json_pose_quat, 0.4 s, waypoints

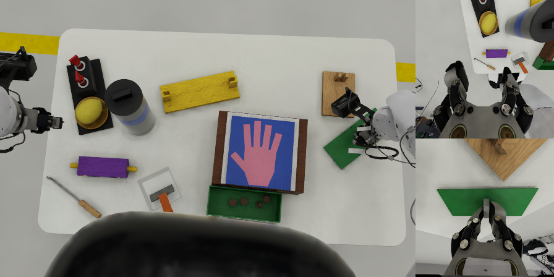R 428 -413 24, 0 -1 -100, 66 -75 1, 12. L 344 357 291, 18 0 -98, 1 -100 0, 77. Camera 170 -9 1092, 20 2 -98, 8 -100 0
{"right": {"position": [0.428, -0.413, 0.024], "rotation": [0.003, 0.935, 0.354, 0.000], "gripper": 0.012}, "left": {"position": [0.344, 0.357, 0.291], "rotation": [0.001, -0.996, -0.004, -0.090], "gripper": 0.077}}

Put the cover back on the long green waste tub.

{"right": {"position": [0.420, -0.398, 0.131], "rotation": [0.002, 0.959, 0.284, 0.005], "gripper": 0.000}, "left": {"position": [0.345, 0.357, 0.291], "rotation": [0.001, -0.996, -0.005, -0.090], "gripper": 0.078}}
